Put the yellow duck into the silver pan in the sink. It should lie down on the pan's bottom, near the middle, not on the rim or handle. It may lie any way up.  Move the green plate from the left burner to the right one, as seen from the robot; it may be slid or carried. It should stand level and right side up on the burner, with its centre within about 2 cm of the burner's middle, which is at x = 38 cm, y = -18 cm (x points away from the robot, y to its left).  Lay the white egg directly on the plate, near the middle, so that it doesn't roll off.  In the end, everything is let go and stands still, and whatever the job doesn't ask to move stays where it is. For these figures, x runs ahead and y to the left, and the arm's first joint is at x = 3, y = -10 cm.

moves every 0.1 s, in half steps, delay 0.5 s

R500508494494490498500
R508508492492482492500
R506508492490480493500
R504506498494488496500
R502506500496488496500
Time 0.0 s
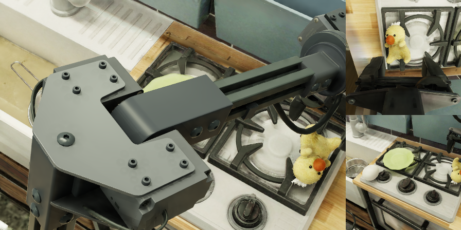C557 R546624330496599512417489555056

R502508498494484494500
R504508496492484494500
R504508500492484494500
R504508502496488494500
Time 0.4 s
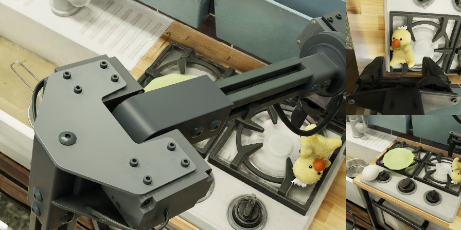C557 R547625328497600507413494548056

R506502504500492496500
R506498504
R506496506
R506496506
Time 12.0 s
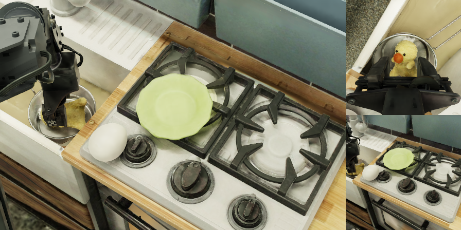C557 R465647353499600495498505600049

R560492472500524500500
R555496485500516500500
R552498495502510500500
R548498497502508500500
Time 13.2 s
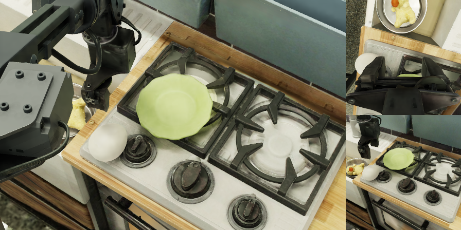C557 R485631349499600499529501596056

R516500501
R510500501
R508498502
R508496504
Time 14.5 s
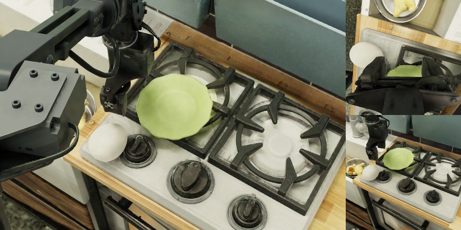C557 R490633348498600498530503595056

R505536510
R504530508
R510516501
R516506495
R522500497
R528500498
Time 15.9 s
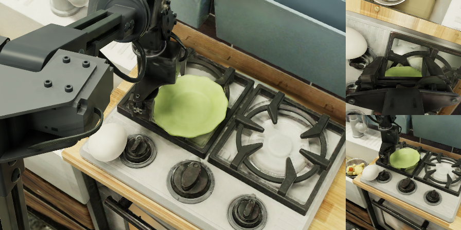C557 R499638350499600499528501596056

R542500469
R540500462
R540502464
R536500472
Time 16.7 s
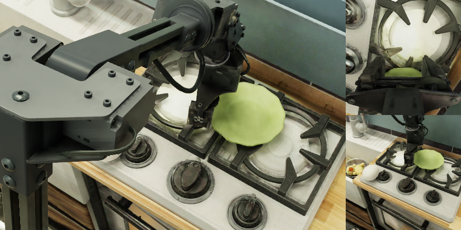C557 R518638345500600500528500596056

R512500491
R512502491
R510502491
R510500491
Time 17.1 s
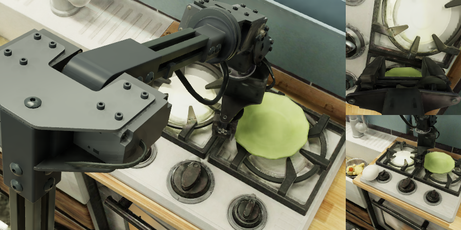C557 R523638342500600500529500596056

R506502492
R502502496
hold
R496502498
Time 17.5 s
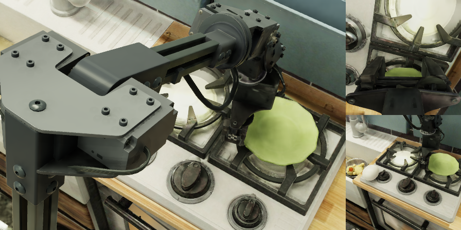C557 R526638340500600500529500596056

hold
R496502498
hold
hold
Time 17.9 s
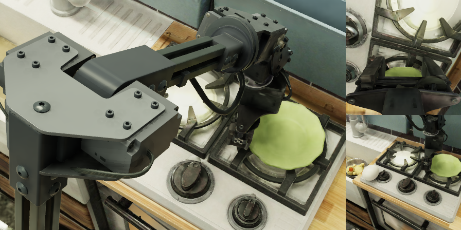C557 R527638339500600499529501596056

hold
hold
R484486505500488500500
R469474512500474500500
R459462510500466498500
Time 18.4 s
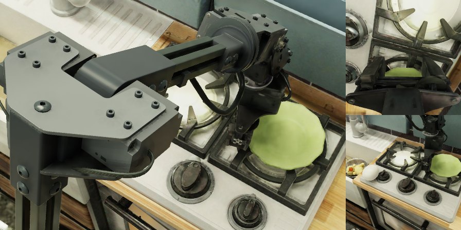C557 R526638339499600499529501596056

R452450507502462498500
R446458501502460498500
R442470497502460498500
R433484490500460500500
R433490488500460500500
R433492488500460498500
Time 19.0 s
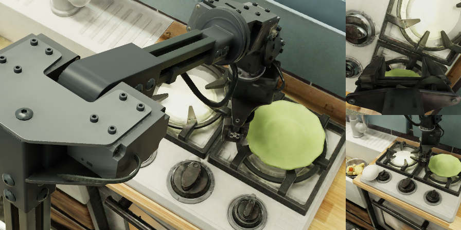C557 R522631340499600499510501599056

R433492490502460498500
R431492490502460498500
R433492490502460498500
R433492490502458498500
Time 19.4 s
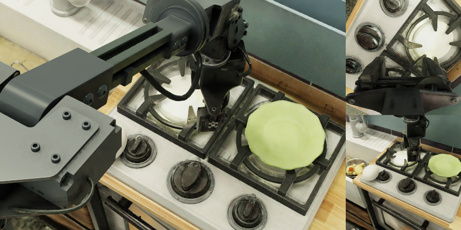C557 R511628338498600499484501599056

R437494490502460498500
R458496497504474498500
R464502496504478498500
R463506492502474498500
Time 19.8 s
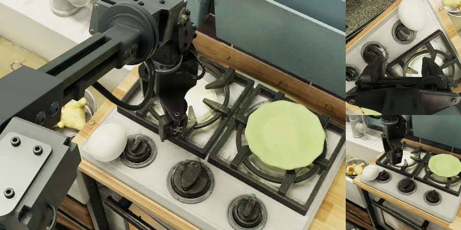C557 R498626336498600498459501591056

R463506492502476498500
R474504496502484498500
R484510497502490498500
R492514500502494498500
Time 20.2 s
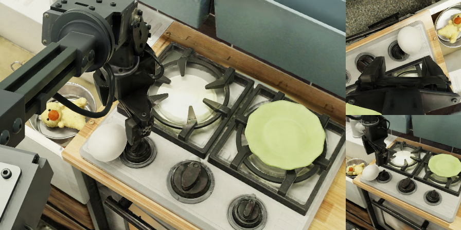C557 R489626334498600498442500582056

R494516498
R494516498
R492518496
R492518496
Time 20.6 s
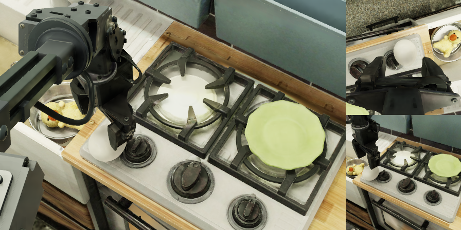C557 R484627333498600498434500576056

R494514498
R496508498
R496504498
R498504500
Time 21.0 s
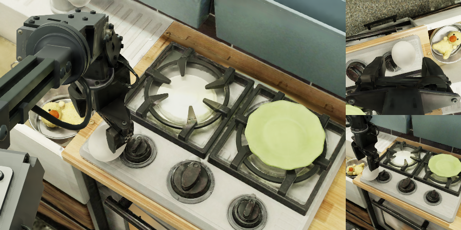C557 R484629333498600499434499575056

R498504500
R496504498
R498502498
hold
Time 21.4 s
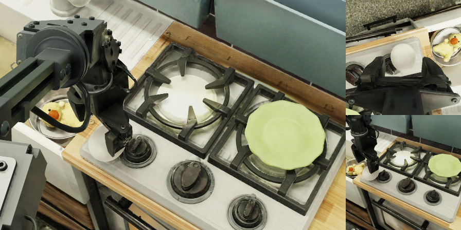C557 R483631333498600499433500575056

hold
hold
R500516500
R500528498
R500528496
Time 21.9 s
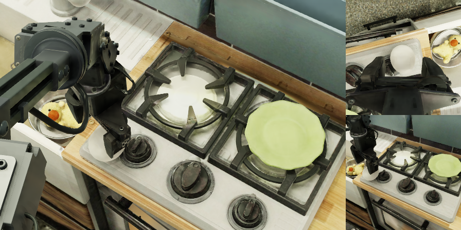C557 R483631333499600499433500574056

R500518498
R500516498
R500516500
R500516500
R500516500
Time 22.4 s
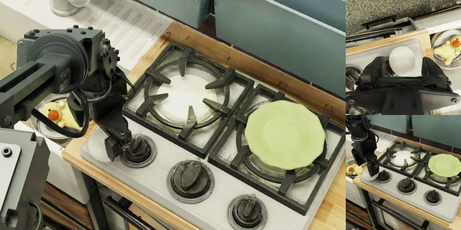C557 R483635333499600499432500574056

R500516498
R500512498
R498506500500500500495
R498502500500500500495
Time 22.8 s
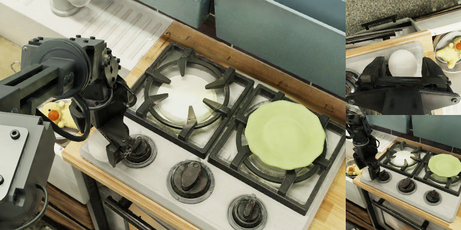C557 R483638333499600499432500574056

R500500500500500500494
R500502500500500500494
R500502500500500500494
R500500500500500500494
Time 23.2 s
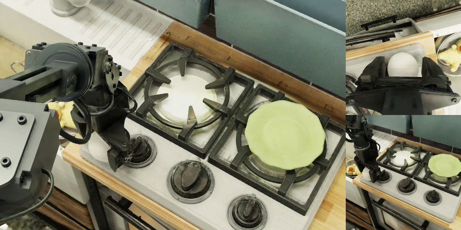C557 R483640333499600499432500574054

R500500500500500500494
R500500500500500500494
R500500500500500500495
R500500500500500500495
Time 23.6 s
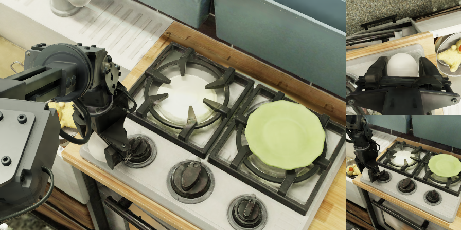C557 R483641333499600499432500574045

R500500500500500500507
R500500500
hold
hold
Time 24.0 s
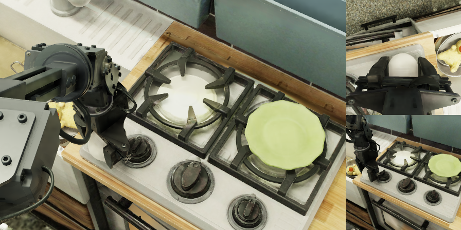C557 R483641333499600499432500574042

R504476504
R511450509
R540432506
R569420508
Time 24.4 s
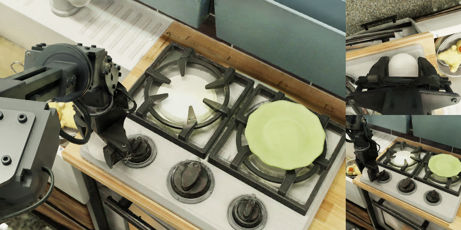C557 R483641333499600499432500574042

R582444505506506498500
R586472505506508498500
R584486501502506500500
R560492498500506500500
R558494497498508500500
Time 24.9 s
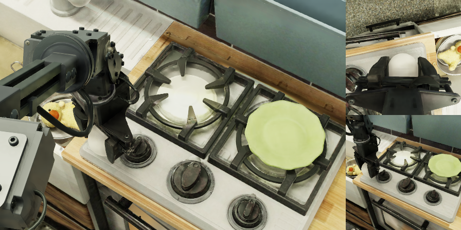C557 R487632332498600495429502571042

R570492498
R582492499
R558494497
R558494497
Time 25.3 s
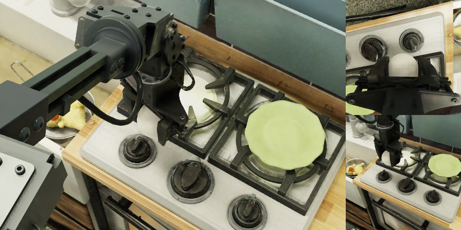C557 R501628333500600499431500572042

R570492498
R582492497
R560494494
R554500495
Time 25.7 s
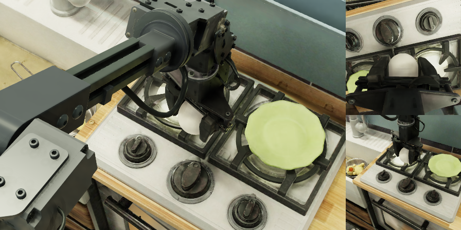C557 R513627334500600498431501573042

R554502497
R554504495
R546502493
R536502494
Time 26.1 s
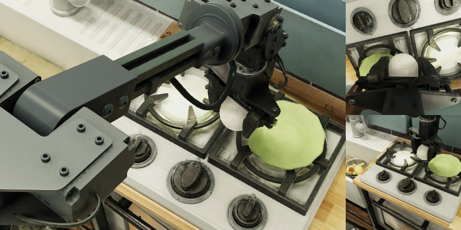C557 R525626334500600498431501573042

R522508495
R512512493
R508512496
R508512496
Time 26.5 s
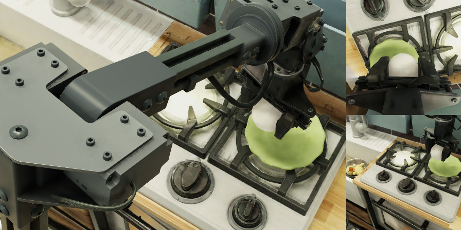C557 R534627335500600498431501572042

R508512498
R508514496
R506510496
R508502498
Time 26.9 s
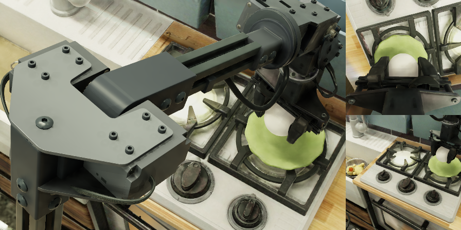C557 R536629334499600497431501573042

R506500496
R506500496
R506500496
R506498496
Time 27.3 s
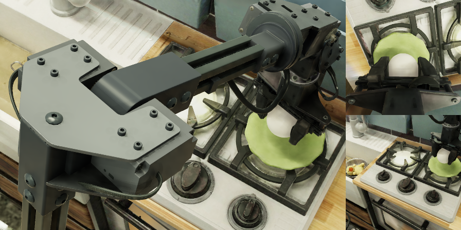C557 R537631335500600498431501573042

R504498496
hold
hold
hold
hold
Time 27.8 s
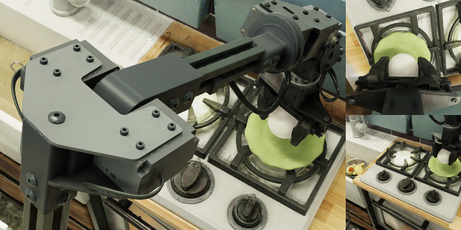C557 R537631334500600498432501573042

R500506502
R498514500
R498516498
R496514498
R498512500
R498516500
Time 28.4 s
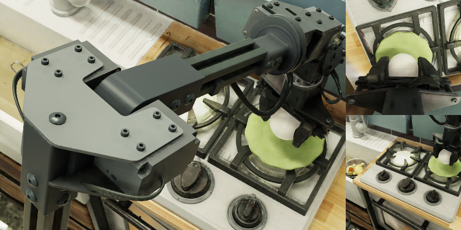C557 R538631334501600499432501573042

R498516500
R498512500
R498504500
hold
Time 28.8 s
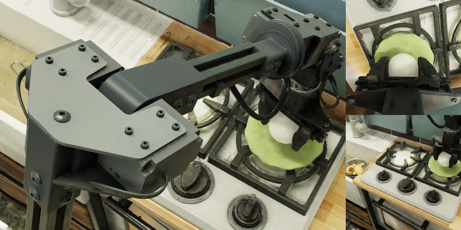C557 R538633334501600499432501573042

hold
hold
R498502502500500502514
R498500502500498502514
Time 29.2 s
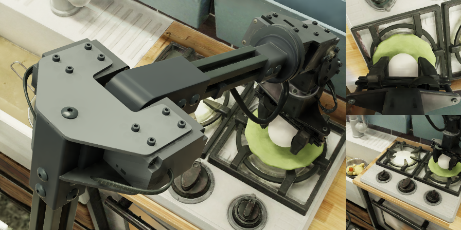C557 R538635334501600499432501573042

R498502500500500502508
hold
hold
hold
R504488500
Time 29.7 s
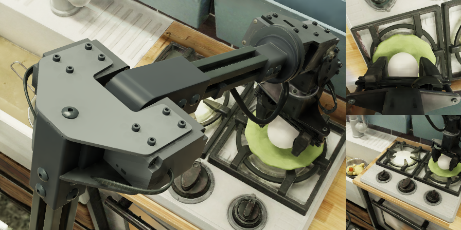C557 R538635334501600499431501573055

R508474502
R506462502
R504452502
R492432502
R480416501
R470434498504498494500
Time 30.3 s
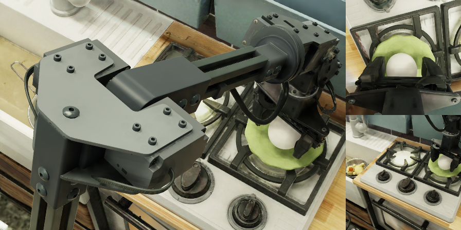C557 R537635333498600497432501573056

R466460496504498496500
R466474496
R468484494
R474484496
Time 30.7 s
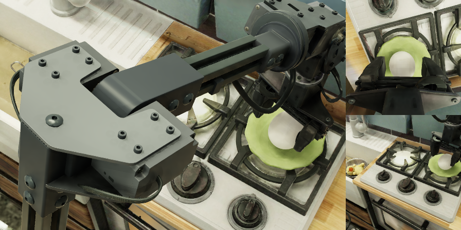C557 R536625332496600496431500573056

R482490497
R484492497
R482490497
R482488497
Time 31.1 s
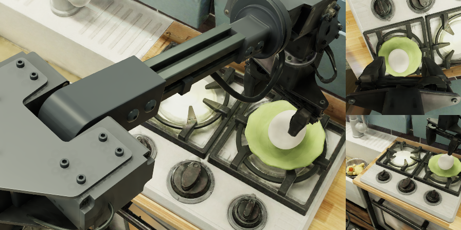C557 R531618332500600499431500573056

R482490497
R482490497
R486490499
R492492500
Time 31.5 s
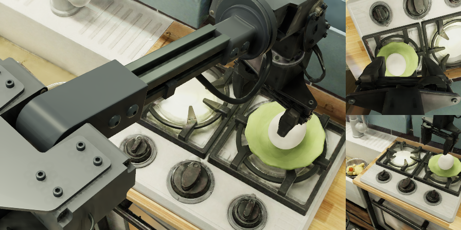C557 R529617331500600500431500573056

R494496500
R494496500
R494496498
R494496500
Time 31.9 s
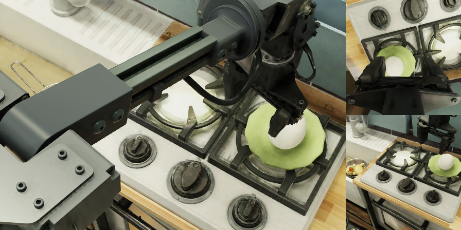C557 R526616331500600500431500573056

R496498500
hold
hold
hold
hold
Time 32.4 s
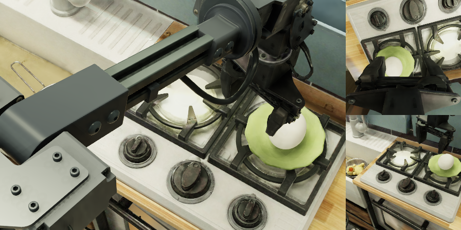C557 R526616331500600500431500573056

hold
hold
hold
hold
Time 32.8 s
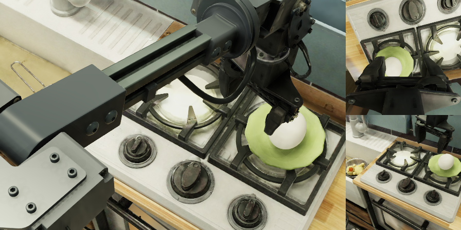C557 R526616331500600500431500572056

hold
hold
hold
hold
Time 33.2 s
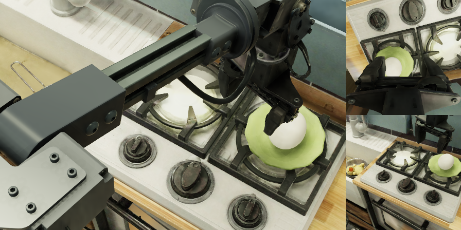C557 R526616331500600500431500572056

hold
hold
hold
